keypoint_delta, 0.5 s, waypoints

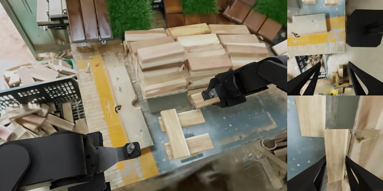R 301 549 289, -17 97 16, -34 -22 92, 48. L -47 468 51, 19 98 5, 24 0 -97, 72. Camera 583, 11 89 45, 99 -12 0

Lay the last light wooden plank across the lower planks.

R496477498488497515497501489 L500500500502500495500500504
